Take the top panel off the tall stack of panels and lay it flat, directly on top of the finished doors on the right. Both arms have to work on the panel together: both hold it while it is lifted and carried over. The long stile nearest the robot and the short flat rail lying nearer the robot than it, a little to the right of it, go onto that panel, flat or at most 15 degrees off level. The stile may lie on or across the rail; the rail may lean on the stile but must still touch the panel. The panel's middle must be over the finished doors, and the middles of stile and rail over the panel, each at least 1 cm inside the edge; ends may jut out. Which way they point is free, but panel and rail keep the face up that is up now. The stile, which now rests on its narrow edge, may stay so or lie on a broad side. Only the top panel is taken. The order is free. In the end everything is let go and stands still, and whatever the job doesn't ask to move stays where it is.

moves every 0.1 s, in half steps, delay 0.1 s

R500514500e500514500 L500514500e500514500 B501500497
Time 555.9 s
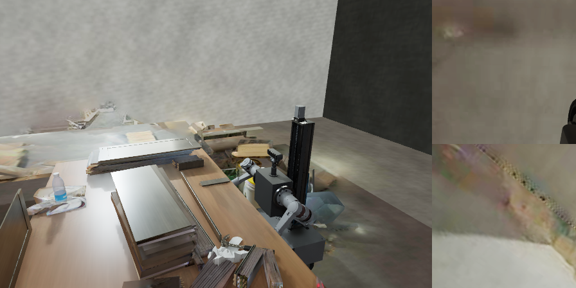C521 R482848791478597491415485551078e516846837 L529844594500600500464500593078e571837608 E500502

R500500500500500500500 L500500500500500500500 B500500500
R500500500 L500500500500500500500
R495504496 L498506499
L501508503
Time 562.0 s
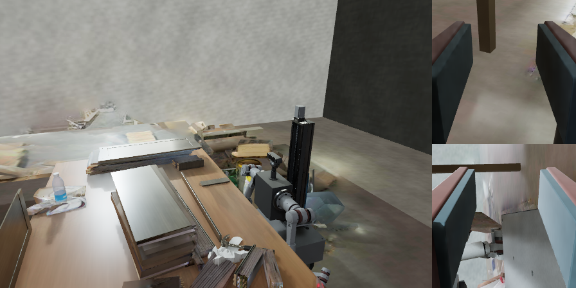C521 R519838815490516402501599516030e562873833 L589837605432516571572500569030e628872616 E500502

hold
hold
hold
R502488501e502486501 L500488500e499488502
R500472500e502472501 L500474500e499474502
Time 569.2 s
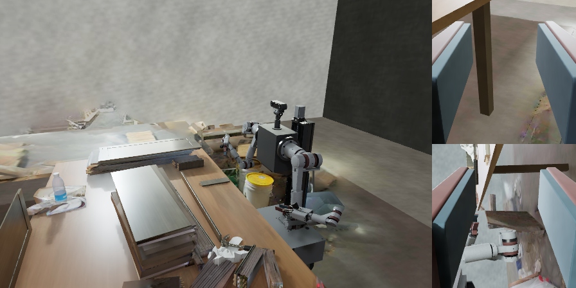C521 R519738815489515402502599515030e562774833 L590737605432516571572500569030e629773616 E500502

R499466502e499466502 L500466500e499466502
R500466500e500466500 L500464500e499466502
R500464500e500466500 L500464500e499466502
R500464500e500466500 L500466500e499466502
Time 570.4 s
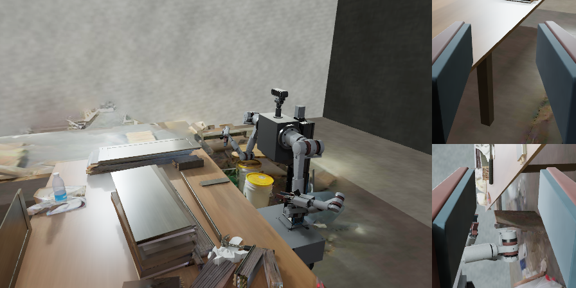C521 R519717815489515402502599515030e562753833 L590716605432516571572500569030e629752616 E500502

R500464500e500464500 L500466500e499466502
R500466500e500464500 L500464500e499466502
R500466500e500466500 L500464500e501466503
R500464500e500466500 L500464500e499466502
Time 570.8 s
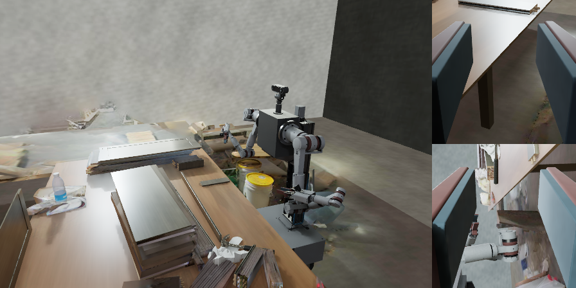C521 R519710815489515402502599515030e562746833 L590709605432517571572500569030e629745616 E500502

R500464500e500466500 L500466500e499466502
R500466500e500466500 L500466500e499466502
R500466500e500466500 L500464500e499466502
R500464500e500464500 L500464500e501466503
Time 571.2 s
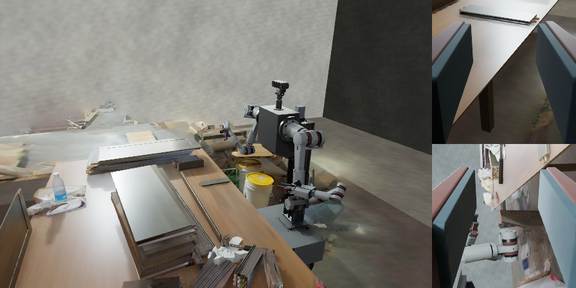C521 R518703815489515402502599515030e562739833 L590702605432516571572500569030e629738616 E500502

R500464500e500464500 L500466500e499466502
R500464500e500466500 L500466500e499466502
R500466500e500466500 L500464500e499466502
R500466500e500466500 L500464500e499466502
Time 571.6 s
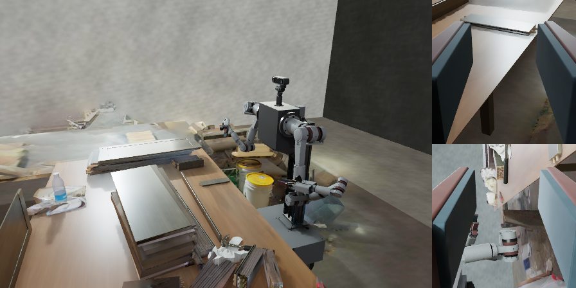C521 R518696815489515402502599515030e562732833 L590695605432516571572500569030e629731616 E500502

R500464500e500464500 L500466500e499466502
R500464500e500464500 L500466500e501466503
R500466500e500466500 L500464500e499466502
R500466500e500466500 L500464500e499466502
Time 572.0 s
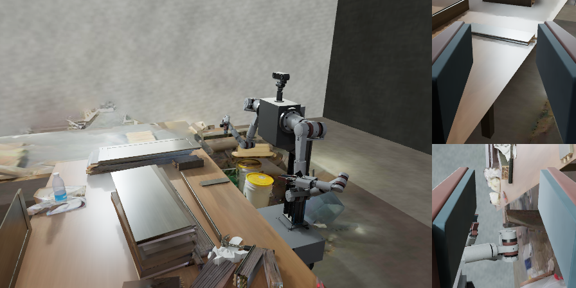C521 R518688815489515402502599515030e562724833 L590687605432517571572500569030e629723616 E500502

R500464500e500466500 L500464500e499466502
R500476500e500476500 L500478500e499478502
R500492500e500492500 L500492500e499492502
Re500498500 Le501498503
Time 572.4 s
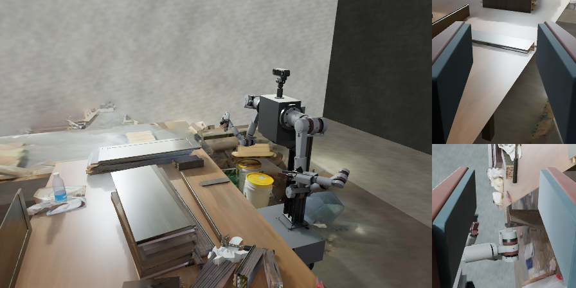C521 R519683815489515402502599515030e562719833 L590683605432516571572500569030e629719616 E500504

Re500498500 Le501498503
Re500498500 Le499498502
Re500498500 Le499498502
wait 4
E500663
E500663
E500616
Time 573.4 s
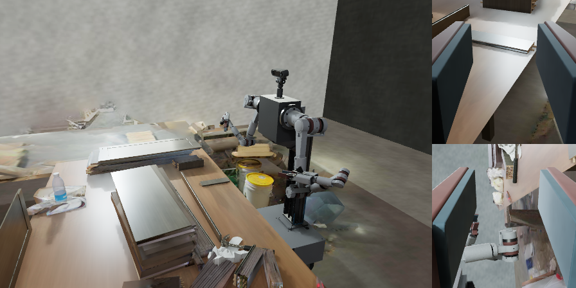C521 R519683815489515402502599515030e562719833 L590683605432516571572500569030e630719616 E500515

E500545
E500508
hold
hold
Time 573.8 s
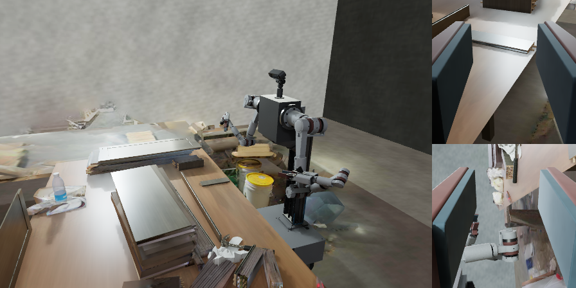C521 R519683815489515402502599515030e562719832 L590683605432516571572500569030e630719616 E500535

B503504502
B505508504
B508513506
B509516507
B510517508
B510516508
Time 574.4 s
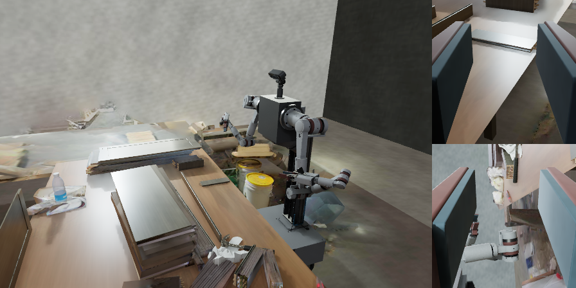C521 R517683811490515402502599515030e561719829 L591683602431516571572500570030e630719613 E500535

B510516509
B510516509
B510516509
B510516509
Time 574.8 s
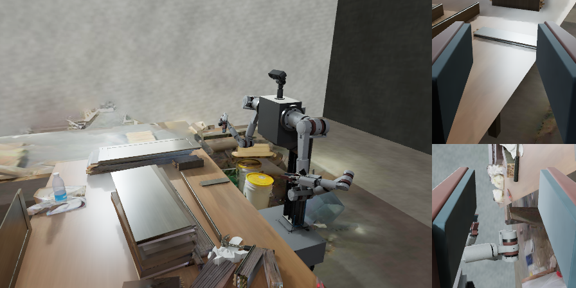C521 R515683805492515401501599515030e558719824 L592683597430516570571500571030e631719609 E500535

B511516509
B511516509
B511517509
B510517509
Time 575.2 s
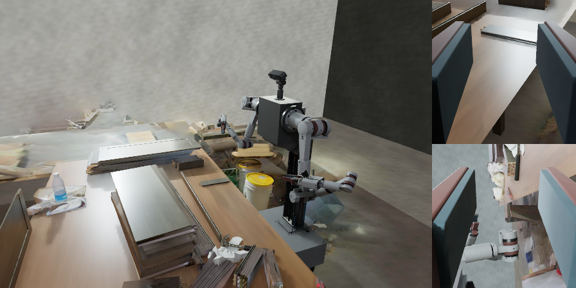C521 R513683799493515401501599515030e556719818 L593683591429516568569500572030e632719604 E500535

B510517508
B510516509
B510516509
B510516509
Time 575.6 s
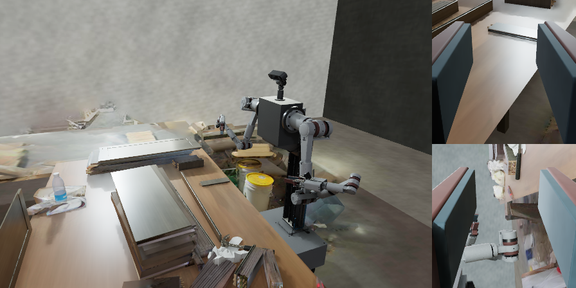C521 R511683792495515401501599515030e553719812 L594683586428516567568500573030e633719599 E500535

B510516509
B510516509
B510516509
B510516508
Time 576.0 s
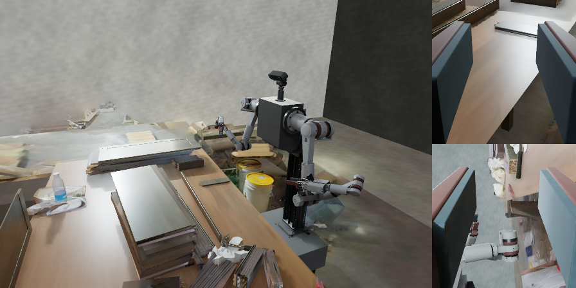C521 R509683785497515401501599515030e551719806 L596683581427516566567500574030e634719595 E500535

B511517508
B511517509
B511517509
B510516509
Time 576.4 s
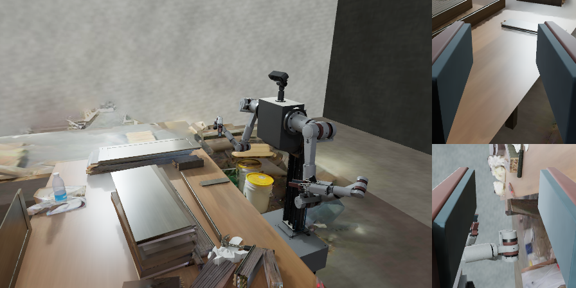C521 R507683779498515401500599515030e549719800 L597683576426516565566500575030e636719590 E500535

B510516509
B510516509
B510516508
B510516509
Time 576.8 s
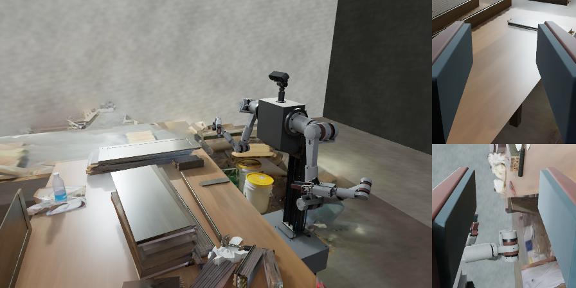C521 R505683771500515401500599515030e546719793 L599683570424516563564500577030e637719585 E500535

B510516509
B511516509
B511516509
B511516509
